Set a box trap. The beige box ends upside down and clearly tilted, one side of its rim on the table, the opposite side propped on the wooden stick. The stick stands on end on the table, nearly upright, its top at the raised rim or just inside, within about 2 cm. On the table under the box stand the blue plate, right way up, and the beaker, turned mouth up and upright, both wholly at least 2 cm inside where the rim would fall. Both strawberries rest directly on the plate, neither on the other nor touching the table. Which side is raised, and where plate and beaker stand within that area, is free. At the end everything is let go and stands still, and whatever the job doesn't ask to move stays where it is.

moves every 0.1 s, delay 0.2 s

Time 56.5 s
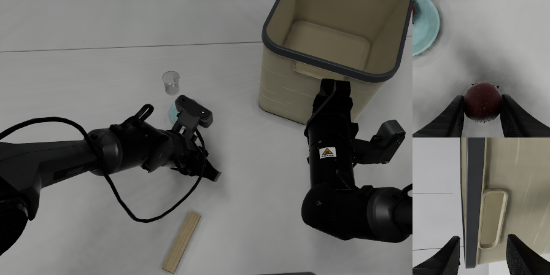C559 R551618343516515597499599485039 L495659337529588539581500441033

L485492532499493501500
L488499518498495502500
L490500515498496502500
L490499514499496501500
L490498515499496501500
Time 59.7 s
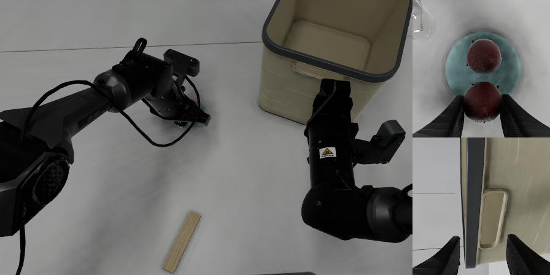C559 R551618343516515597499599485039 L487661359515594529588500453033

L502507502
L503506502
L503505503
L502504503
L501504502
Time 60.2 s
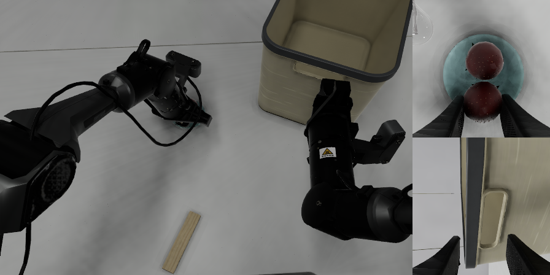C559 R551618343516515597499599485039 L488663360515595529588500453033

L501503500500499500515
L501502499500500500515
L501502499500500500510
L501502499
hold
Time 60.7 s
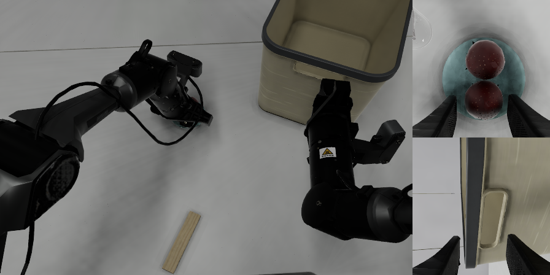C559 R551618343516515597499599485039 L488664361515595529589500454047

hold
hold
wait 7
R499499506500502500500 L498486495
R499499512501503500500 L496472490499499500500
R498498517502504500500 L495460487
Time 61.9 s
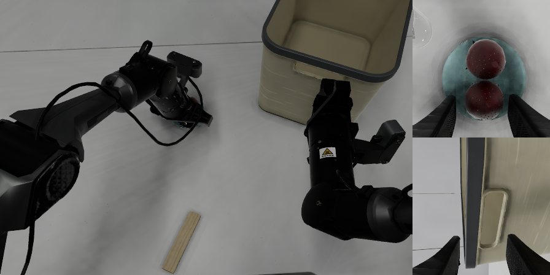C559 R551618343516516597499599484039 L488664361515595528589500454047

R499498520502505500500 L496458477497499501500
R501497523502506499500 L497464467495499501500
R502498519502505499500 L498476468494499501500
R503498517502504500500 L500488463493499502500
R503499516501503500500 L501495459491498502500
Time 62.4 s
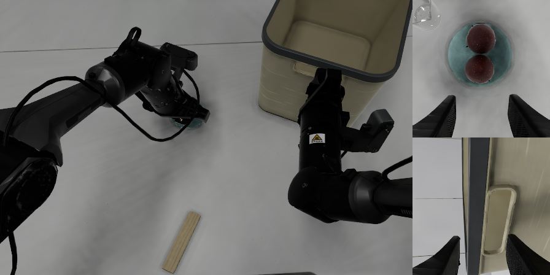C559 R550618349521514597498599486039 L486652354514596526589499455047

R503499518501503500500 L502498453490498502500
R503499518 L503498451490498502500
R502500517 L504498451490498503500
R502501517 L504499451490498503500
R499502513 L503498465492498501500
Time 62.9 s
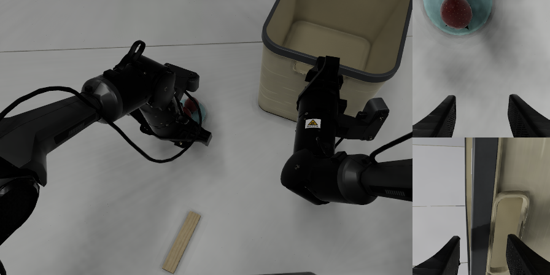C559 R552617355526512596498599488039 L486652338509598515591498458047

R499502511 L503498465493499502500
R499502511 L503498461492499502500
R500502512 L503499454491499503500
R499502510 L503498465493499502500
R498501508 L503498464493499503500
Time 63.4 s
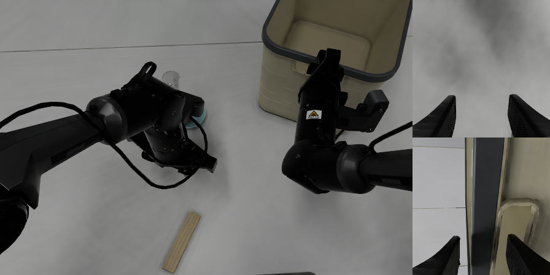C559 R553617358526512596498599488039 L487654323505600506591497459047

R497501506 L502498461492500503500
R498501506 L502498456492500504500
R498502506 L502498464493500503500
R498502505 L502498469494500503500
R497501505 L501497473495500503500
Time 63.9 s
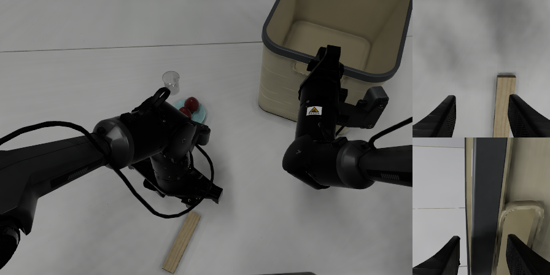C559 R553618360526512596498599488039 L488655309501600497591498460047

R497501504 L501497473495501503500
R498501504 L500497476495501502500
R498501504 L500496479496500502500
R499501503 L500496483496500502500
L500496484497500501500
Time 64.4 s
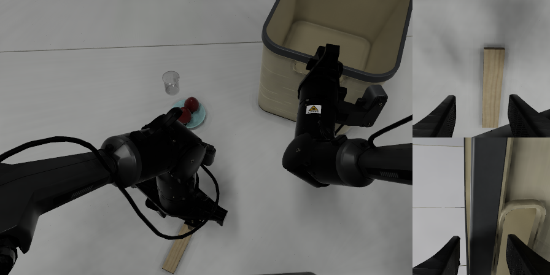C559 R553618361525513596498599488039 L488656300497600493591500459047

L500496485497500501500
L500496485497500501500
L501496486497500501500
R500500500500500500461 L500496488
R500500500500500500461 L499496491
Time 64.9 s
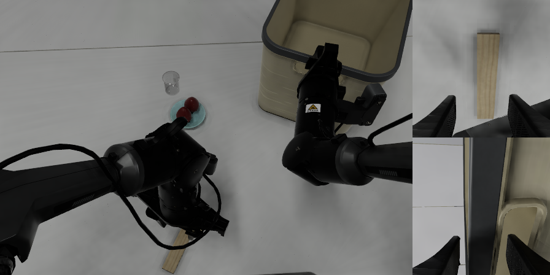C559 R553618361525513596498599487039 L489656296495599491591501458047

R500500500500500500477 L499495493
R501500500500500500480 L499495494
R500500500500500500480 L500495494
R501500500500500500480 L499495494
L500496495
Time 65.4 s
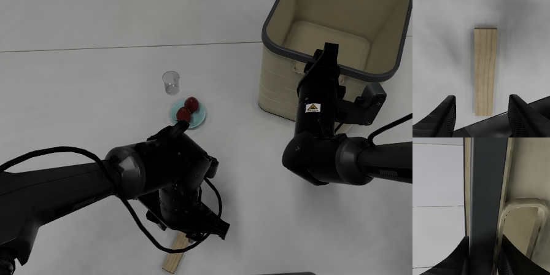C559 R552618361525513596498599487021 L489656295495599490591501458047

L500497496
L500499498
hold
hold
hold
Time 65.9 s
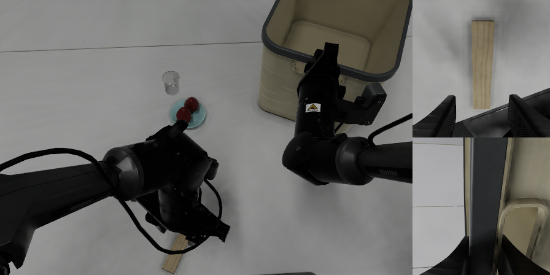C559 R552618362525513596498599488021 L489655294494599488591500458048

R498485499500495496490 L500514500494500503500
R495471499499489492490 L501528499489500506500
R493467499499488491490 L502531500488501506500
R488467499500485487490 L501529501490501505500
R486467499503483484490 L500525502492501503500
R484469499504481481490 L501519503495500502500
R483471499506481479490 L500514503
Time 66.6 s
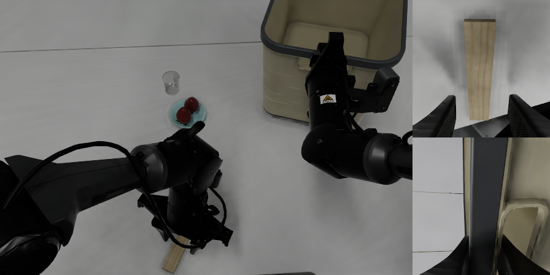C559 R552614362514518597507598481021 L489664292488596476591501458047

R483471500507482479490 L500508504499500500464
R484471500508483479490 L501505504499500499464
R484473500510484478490 L501504504500500499477
R484475499511486477490 L501504504500500499491
R483478499512487476490 L501504504500501500491
